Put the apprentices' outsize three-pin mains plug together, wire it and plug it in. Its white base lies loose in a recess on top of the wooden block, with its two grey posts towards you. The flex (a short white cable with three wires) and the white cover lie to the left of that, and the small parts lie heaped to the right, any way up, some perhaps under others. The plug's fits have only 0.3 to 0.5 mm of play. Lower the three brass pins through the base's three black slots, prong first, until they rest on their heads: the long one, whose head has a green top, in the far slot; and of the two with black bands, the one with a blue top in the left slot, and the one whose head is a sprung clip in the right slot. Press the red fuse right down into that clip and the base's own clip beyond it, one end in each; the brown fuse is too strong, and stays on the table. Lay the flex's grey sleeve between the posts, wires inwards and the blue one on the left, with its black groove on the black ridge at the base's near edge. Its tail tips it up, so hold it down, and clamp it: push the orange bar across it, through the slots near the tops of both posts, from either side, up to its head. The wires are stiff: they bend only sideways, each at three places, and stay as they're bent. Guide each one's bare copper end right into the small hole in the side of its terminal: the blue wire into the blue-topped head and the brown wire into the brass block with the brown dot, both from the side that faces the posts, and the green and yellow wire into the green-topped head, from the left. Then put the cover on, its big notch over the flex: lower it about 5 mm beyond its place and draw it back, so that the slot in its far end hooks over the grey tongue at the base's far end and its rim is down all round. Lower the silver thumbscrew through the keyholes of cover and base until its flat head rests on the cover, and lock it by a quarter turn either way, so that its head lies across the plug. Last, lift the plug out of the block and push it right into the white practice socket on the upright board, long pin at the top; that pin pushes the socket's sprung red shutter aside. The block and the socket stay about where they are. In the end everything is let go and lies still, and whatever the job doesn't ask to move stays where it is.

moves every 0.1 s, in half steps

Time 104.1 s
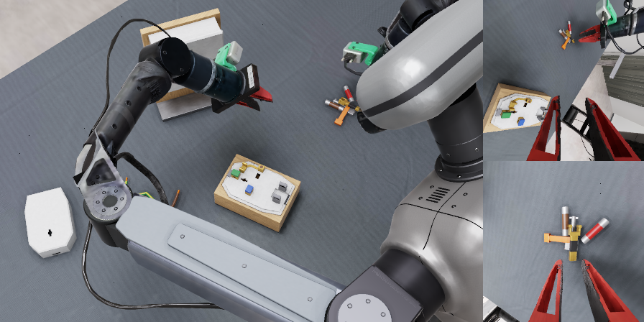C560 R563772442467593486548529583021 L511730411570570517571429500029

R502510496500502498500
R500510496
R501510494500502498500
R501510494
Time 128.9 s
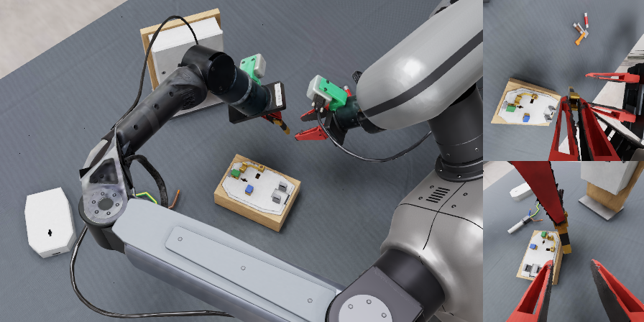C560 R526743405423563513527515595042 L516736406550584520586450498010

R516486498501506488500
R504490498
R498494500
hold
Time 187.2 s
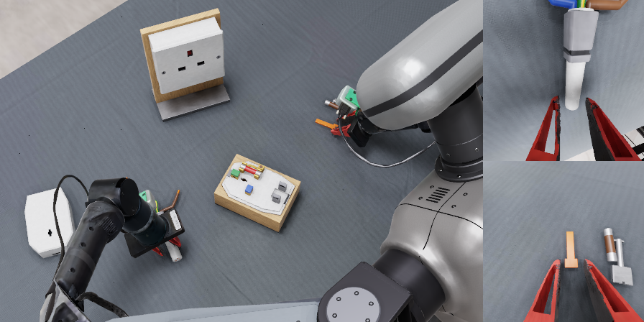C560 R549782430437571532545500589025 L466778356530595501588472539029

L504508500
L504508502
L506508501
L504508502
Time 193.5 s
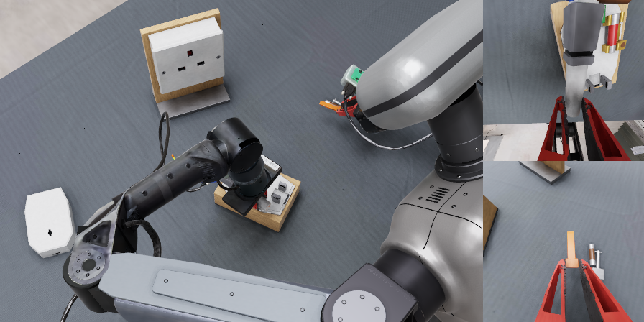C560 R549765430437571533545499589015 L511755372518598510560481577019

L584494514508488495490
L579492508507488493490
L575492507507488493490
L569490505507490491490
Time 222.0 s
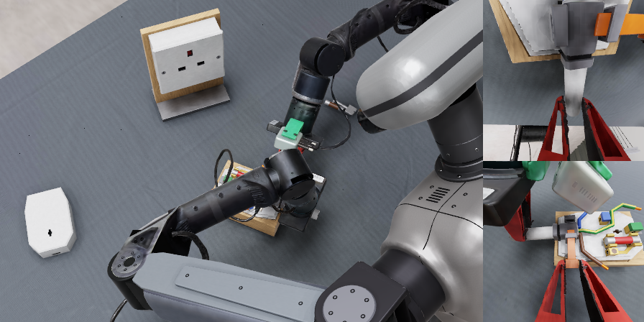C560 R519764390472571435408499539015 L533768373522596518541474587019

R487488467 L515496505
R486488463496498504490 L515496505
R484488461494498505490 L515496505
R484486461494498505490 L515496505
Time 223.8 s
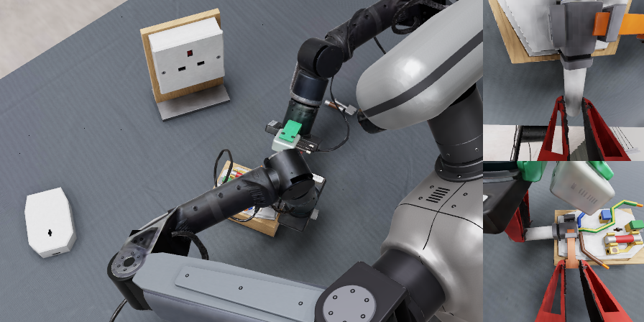C560 R518764389473573438408500540015 L533768373522596518541474588020

R478486440489496507490 L517496506504502496490
R480486442489496507490 L517496506504504496490
R480486442489496507490 L519496506504504496490
R480486444489496507490 L519496506504504496490
R480486444489496507490 L519496506504504496490
R482486443489496507490 L519496506504504496490
R482486443489496507490 L519496506504504496490
R482486443489496507490 L519496506504504496490
R482486443489496507490 L519496506504504496490
R483486451489496507490 L519496506504504496490
R486488459489496507490 L519496506504504496490
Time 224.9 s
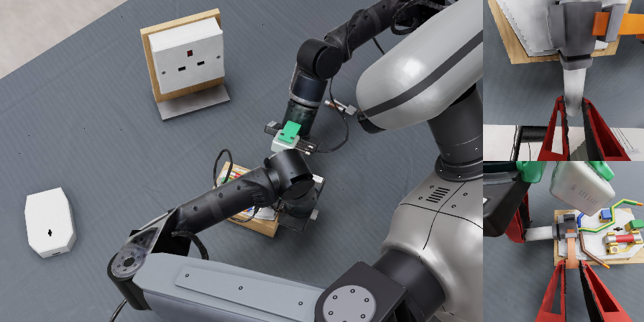C560 R518764389473573438408499540015 L532768373521596518541475588020

R486488465491496507490 L519496506504504496490
R489490473490496505490 L519496506504504496490
R492490481492496505490 L519496506504504496490
R493492487492498505490 L519496506504504496490
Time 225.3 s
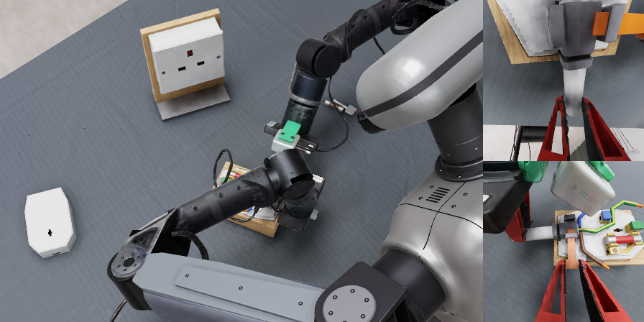C560 R518764389473572436408499538015 L532768373521596518541475588020

R495492492494498505490 L519496506504504496490
R496494496 L519496506504504496490
R493490491492498503490 L519496506504504496490
R492488485490496505490 L519496506504504496490
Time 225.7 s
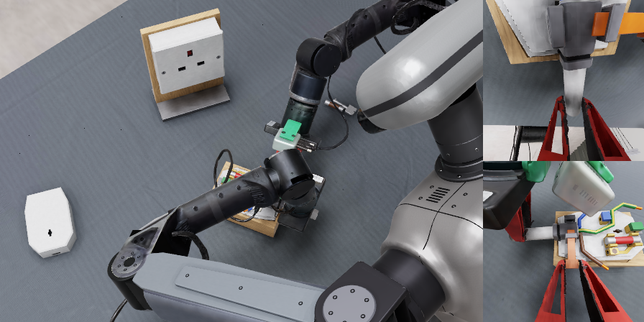C560 R518764389473571435407498536015 L533768373521596518541474588020

R492488485492498505490 L519496506504504496490
R492488479 L519496504504504496490
R491488475 L519496506504504496490
R491488475 L519496506504504496490
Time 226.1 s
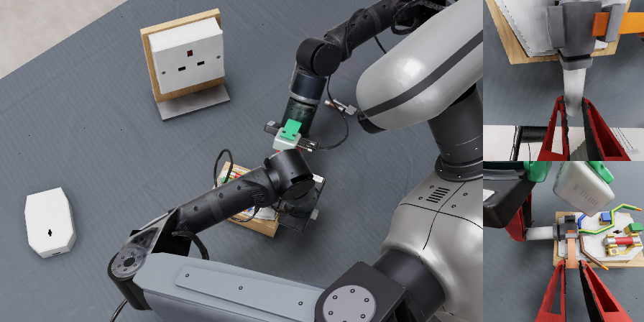C560 R518764389473570434407497536015 L533768373521596518541474588020

R489488471 L519496506504504496490
R489488467496498502490 L519496504504504496490
R487488467 L519496506504504496490
R486488465494498503490 L519496506504504496490
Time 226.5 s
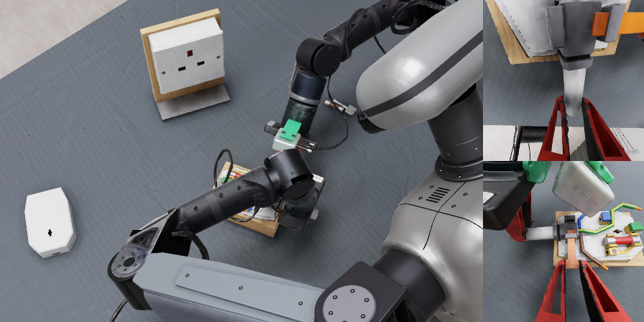C560 R518764389473571435407498536015 L533768373521596518541474588020

R486488461494498503490 L519496504504504496490
R486488461494498503490 L519496504504504496490
R484488459492496505490 L519496504504504496490
R484488457492496505490 L519496506504504496490
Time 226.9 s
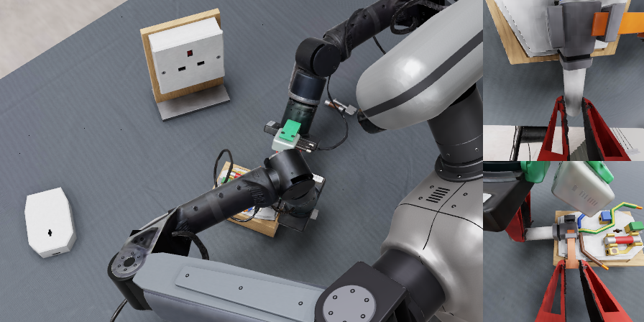C560 R518764389473572436407498537015 L533768373521596518541474588020

R484488457492498505490 L519496506504504496490
R484488455492498505490 L519496504504504496490
R483488453492498505490 L519496504504504496490
R483488451492496505490 L519496504504504496490
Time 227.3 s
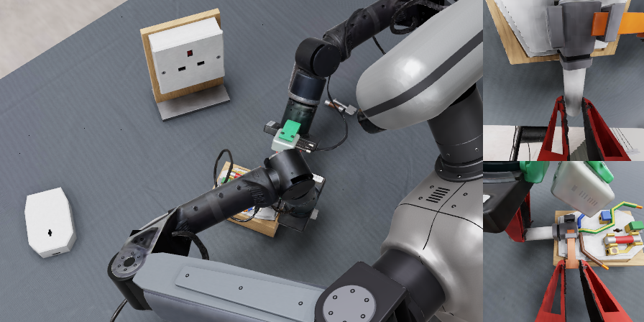C560 R518764389474572436407499537015 L533768373521596518541474588020

R483488451491496507490 L519496506504504496490
R481488450491496507490 L519496504504504496490
R481488448491496507490 L519496504504504496490
R481488446491496507490 L519496504504504496490
R481488446490496505490 L519496504504504496490
R480486444490496505490 L519496504504504496490
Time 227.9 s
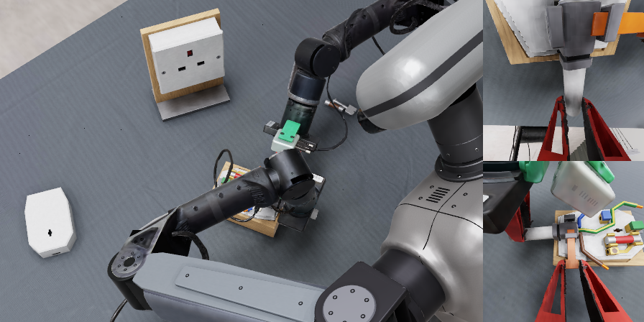C560 R518764389474573437407499537015 L533768373521596518540474588020

R478486442491496507490 L517496504504504496490
R478486440491498507490 L519496504504504496490
R478486438489498507490 L519496504504504496490
R480486440489496507490 L519496506503504494490
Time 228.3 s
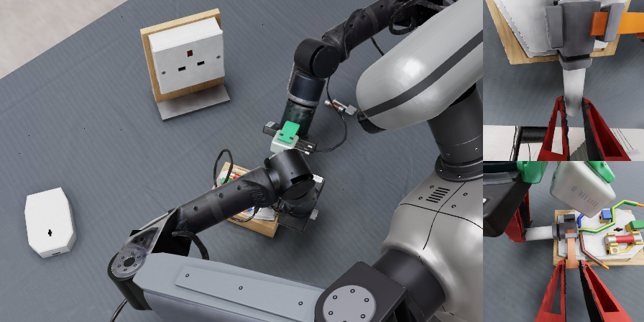C560 R517764389474574438407499537015 L532768373521596518541475588020

R480486440489496507490 L521496506503504494490
R480486442489496507490 L521494506503504494490
R480486442489496507490 L521494506503504494490
R480486442489496507490 L521494506503504494490
R480486442489496507490 L521494506503504494490
R480486442489496507490 L521494506503504494490
R480486442489496507490 L521494506503504494490
R483486445491496507490 L521494506503504494490
R483488449492496505490 L519494504503504492490
R485488451492496503490 L516494502501504490490
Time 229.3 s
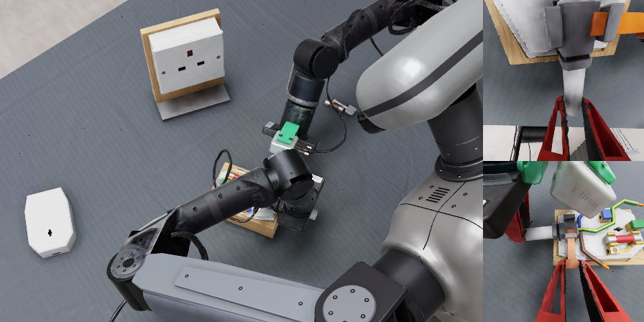C560 R517764389474574438407499537015 L532768373522596518541474588020

R486488455494498503490 L516494502501504490490
R488490459496498502490 L514494501501502492490
R488490461 L514494501501502492490
R488490465496498502490 L512494499499502492490
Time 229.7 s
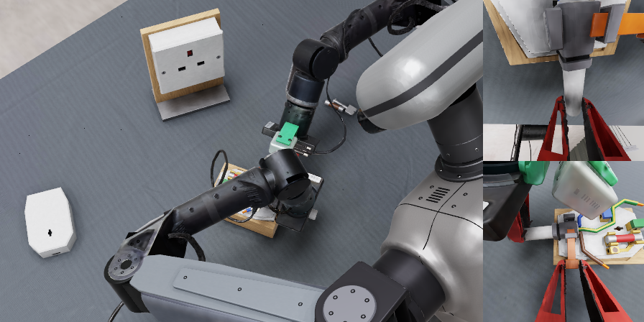C560 R517764389475576440408500538015 L532768372524596518540474588020

R491492469498498500490 L510494497499502492490
R491492471500498500490 L510496497499502492490
R491492473 L508496495497502492490
R491494473 L508496495497500494490
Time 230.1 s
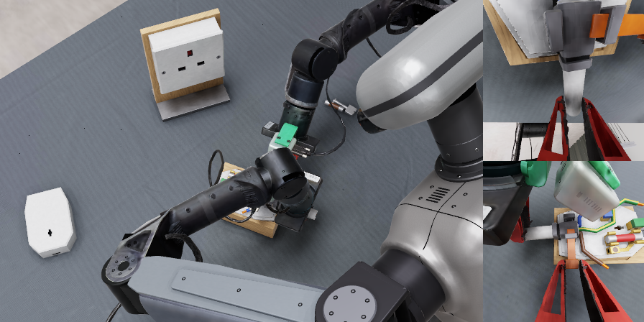C560 R517764389476577441408500539015 L532768372526595517540473588020

R494494477498498502490 L508496495497500494490
R494494480500498500490 L505496493497500494490
R494494482 L506496495497500494490
R496496484500498500490 L505496493
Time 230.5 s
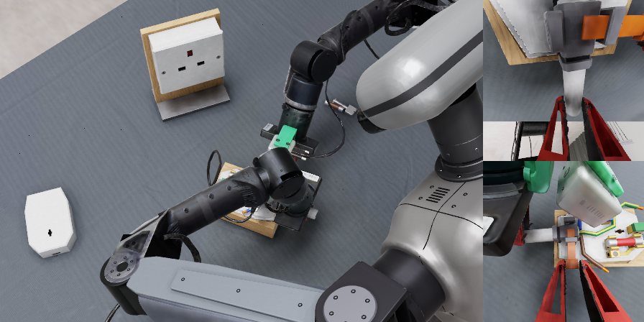C560 R517764387476578442408500538015 L532767372528595517540473588020

R497496492 L503498492
R500496500502500500490 L503498492497500494490
R502498500 L501498492495500494490
R502498502504500498490 L501498492496500496490
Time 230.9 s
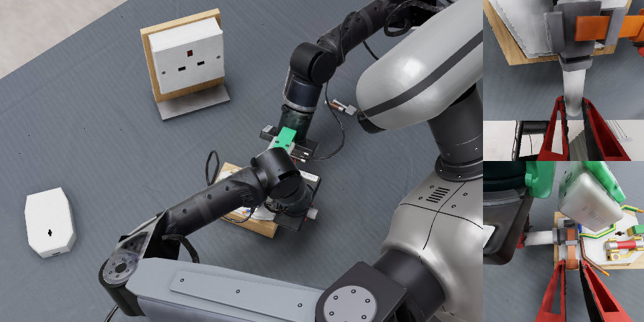C560 R517764387476578443408500539015 L532767372529594516540472588020

R504498504 L501498492
R503498506504498498490 L499498490496500496490
R503500506 L499498490496500496490
R505500508504500498490 L499498490
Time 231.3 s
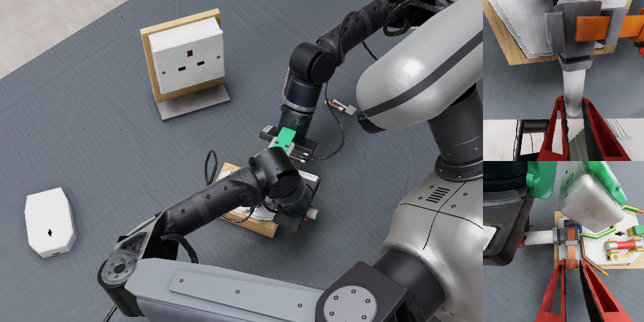C560 R517764387476579443408500539015 L532767372530594516540472587020

R505500510506500495490 L499498490496498496490
R505500512506500495490 L497498490496498496490
R505500512 L497498490496498496490
R505500510 L497500490
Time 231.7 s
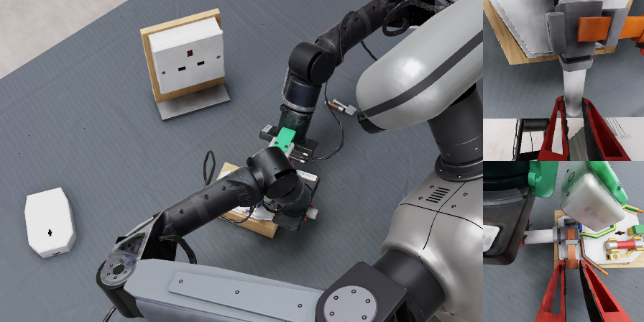C560 R517763387477580444408501538015 L532767372532594516539472588020

R505500508 L497500490
R503500508 L497500490
R503500508 L497500490
R503500506 L495502494
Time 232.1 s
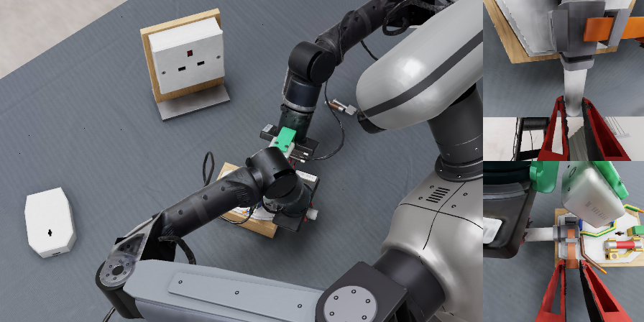C560 R517764387478581445408501538015 L532767372532593515539472588020

R500500504 L497502494
R500500504 L498502496
L498502496
L498502496
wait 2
R498500498
R498500496
R497498494
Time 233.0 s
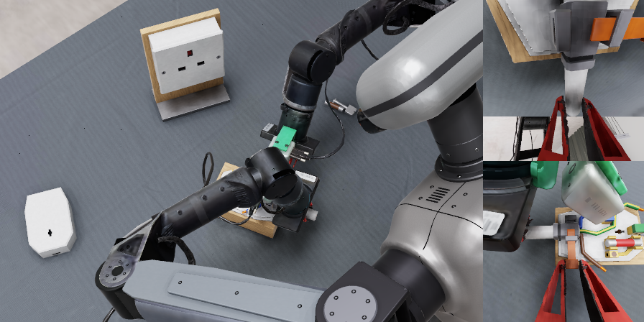C560 R517763388478581445408501539015 L532767371533593515538473588020

R497498494
R498500496502500500490
R497500494
R495498492502498500490
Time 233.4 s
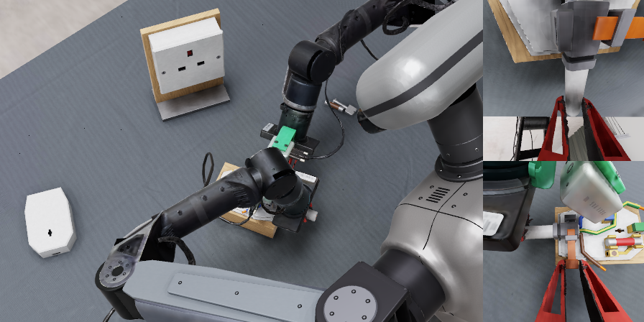C560 R517763388479581446408502539015 L532767371532593515538473588019

R495498490
R495498490
R497498488
R495500488500498500490
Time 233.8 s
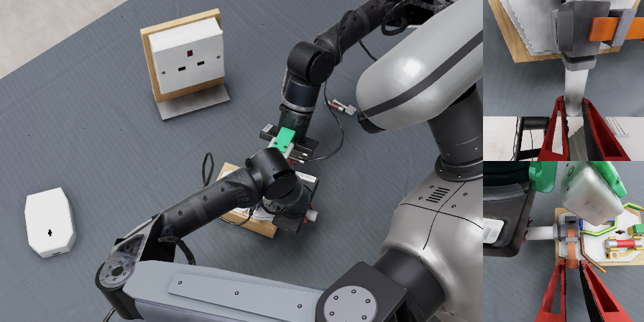C560 R517763387479582446408502539015 L532767371532593515538473588019

R497500490
R497498488
R497498488500498498490
R495498486
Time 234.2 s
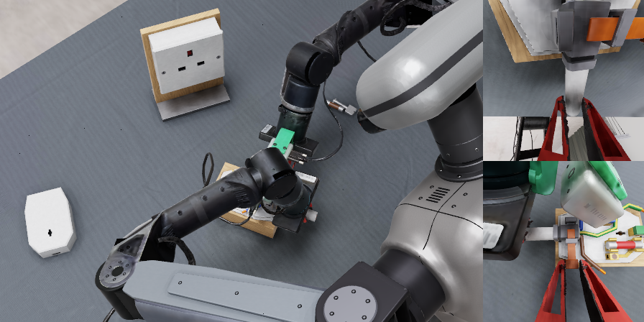C560 R517763387480582447408503538015 L532767371532593515538473588019

R495498486
R496498484
R496498482
R494498482
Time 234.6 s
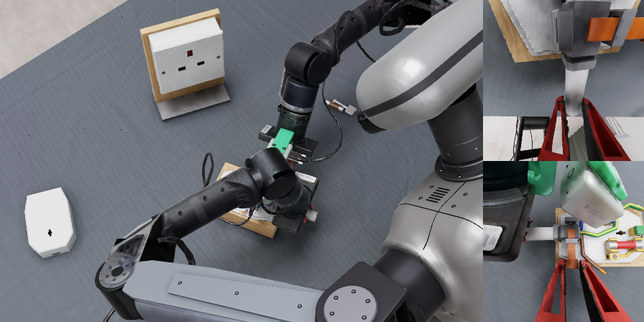C560 R517763387481583447408503538015 L532767371532593514538473588019

R494500482
R494500480
R494498480
R492498479
R492498479
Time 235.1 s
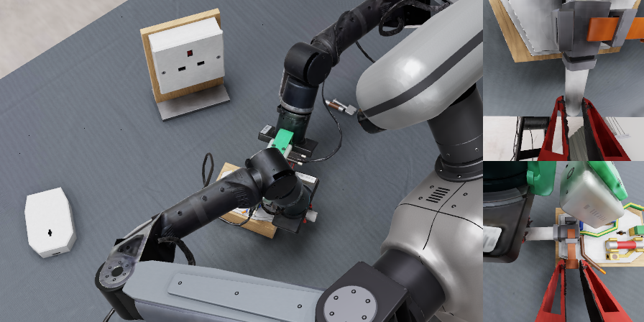C560 R517763387481583448408503538015 L532767371532594514539473588019

R492498477
R492498477
R491498475
R500500500500500500490
hold
hold
hold
R500500496
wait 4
L500498502
L498498504
L498496504
L498494504
L498494504
L500496504
L500496502500500500514
L500496502500500500512
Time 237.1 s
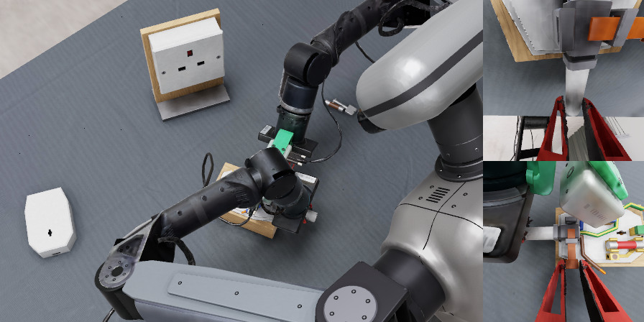C560 R517763387481583448408504538015 L532767371532594514539474588025

L500496504502500502510
L499498506
L500498504
hold
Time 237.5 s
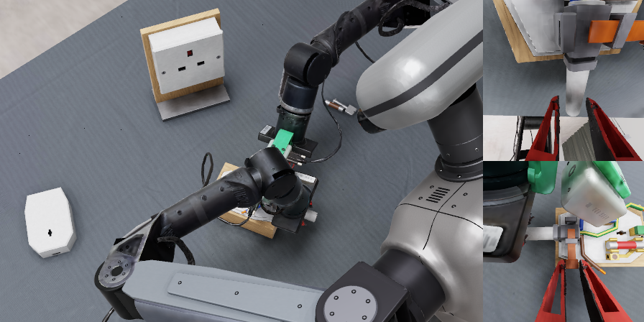C560 R517763387481583448408504539015 L532767371532594514538474589030

L498490502
L494482499
L494476497
L493476493
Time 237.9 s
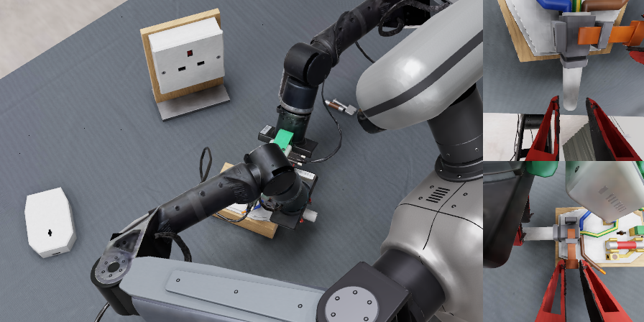C560 R517763387481583448408503539015 L531763371531594515539473588030

L484470483
L477466472
L482478480
L491494491
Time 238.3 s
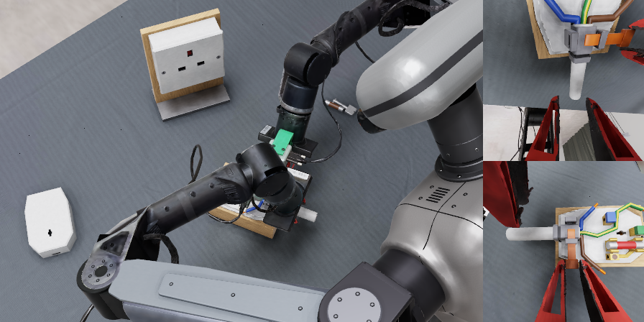C560 R517763387481583448408503539015 L527758368531594515539473588030

L500500496
L502500496
L504500496
L504500496
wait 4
L501500492
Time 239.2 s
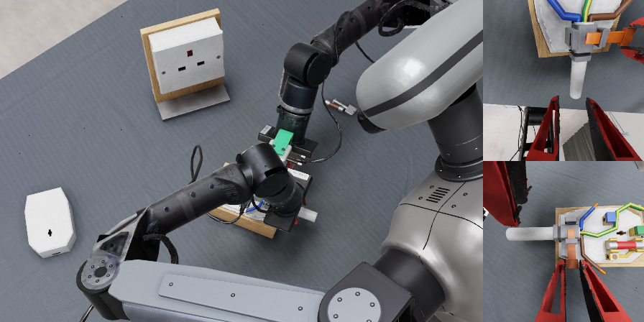C560 R517763387481583448408503539015 L528758368531594515539473588030

L503500488
R500502500 L503502486
R500502500498500502490 L503502488
L501502488
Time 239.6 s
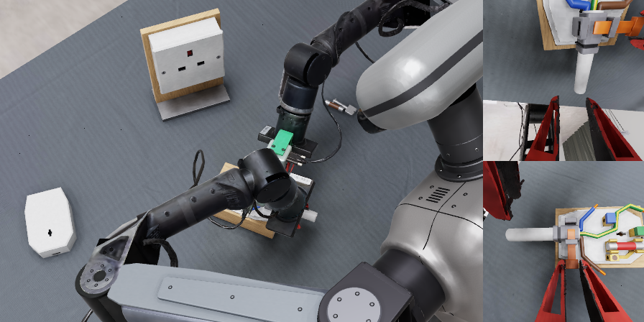C560 R517763386481583447408503538015 L529758365532594515538473588030

L499502490
L499502490
L499502490
L501502492
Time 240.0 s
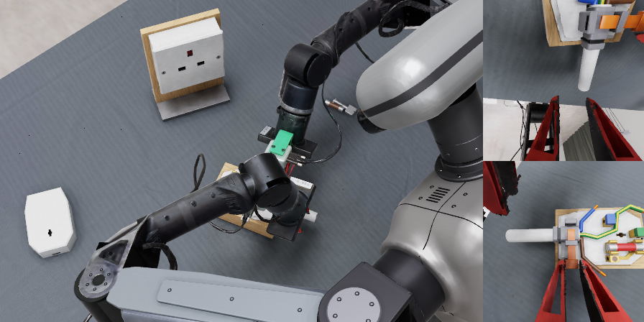C560 R517763386481583447408503538015 L529758363532594515538473588030

R500502502500498502490 L499502494
L500502496
L499502494
L499502494
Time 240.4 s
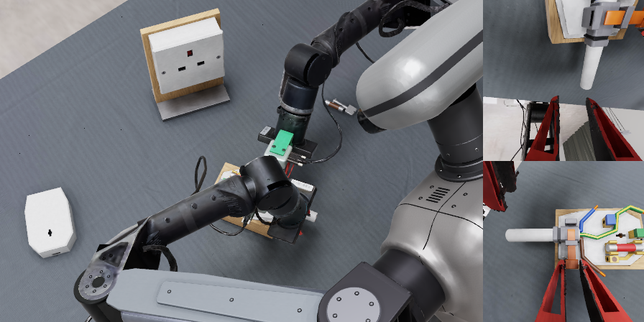C560 R517763386480582447407502538015 L529758362532594515538473588030

L499502494
L500502496
L500502496
L500502496
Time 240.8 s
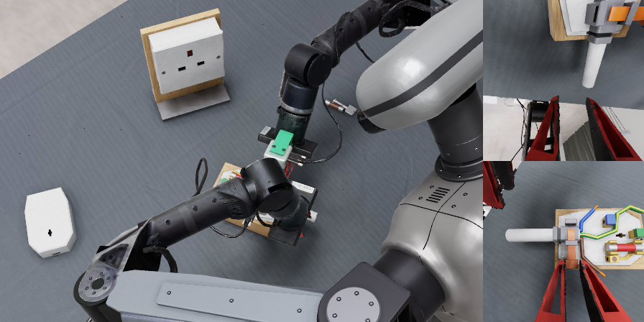C560 R517763386480582447407502538015 L530758361532594515538473588030

L500502496
L499502494
L499502494
L498502496
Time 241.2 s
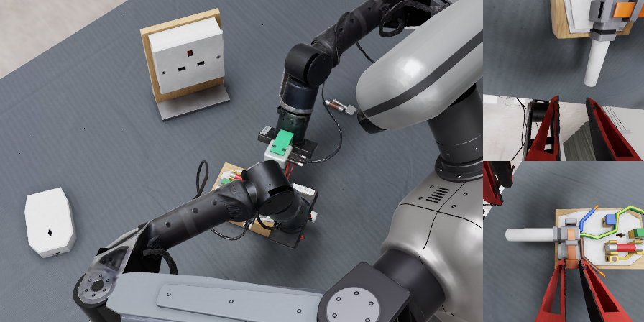C560 R517763386480582447407502538015 L530758360532594515538473588030

R500500500498498500490 L500502496
hold
hold
hold
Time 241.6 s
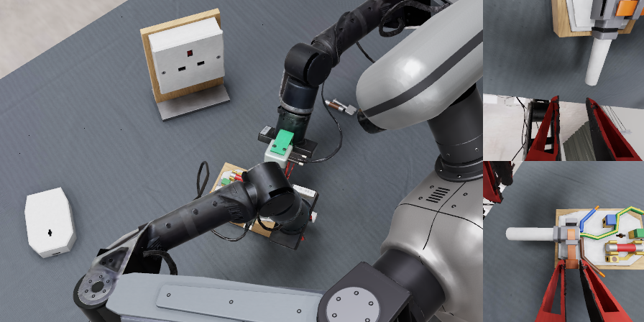C560 R517763386481582446407502537015 L530758360532594515538473588030

hold
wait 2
R500500498
R498500496500500502490
R498500496
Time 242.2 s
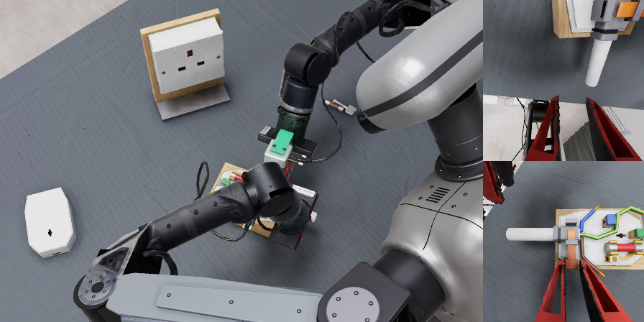C560 R517763386481582446407502537015 L530758360531594515538473588030

R497500494
R497500494498502502490
R497500494
R497500494
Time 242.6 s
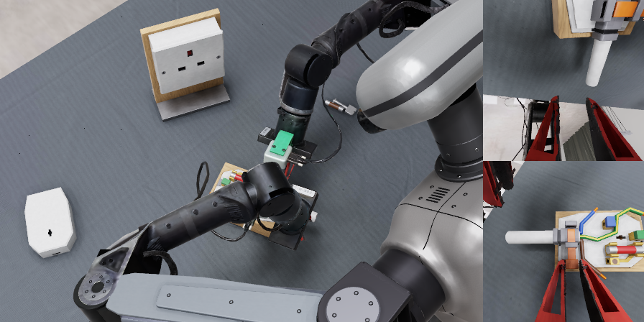C560 R516764385480581445407502538015 L530758360531594515538473588030

R497500494
R498500496
R498500496
R497500494
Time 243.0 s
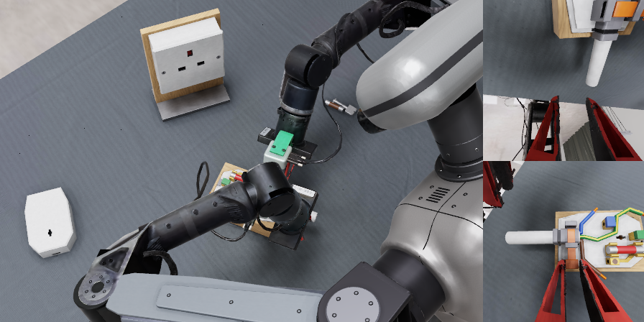C560 R516764385480581445408502538015 L530758360531594515538473588030

R497500494
R497500492
R495500490
R495500490
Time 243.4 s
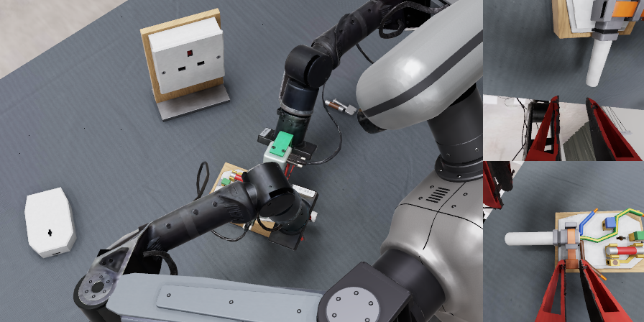C560 R516764385479581445408502538015 L530758360531594515538473588030

R497500490
R497500490
R497500492
R497500492
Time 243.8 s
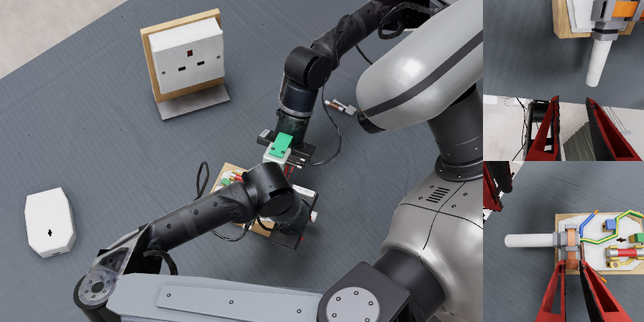C560 R516764384479581446408502538015 L530758360531594515538473588030

R497500494
R497500494
R500500500
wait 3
R500500500
R500498498
hold
R502496498
R500496496
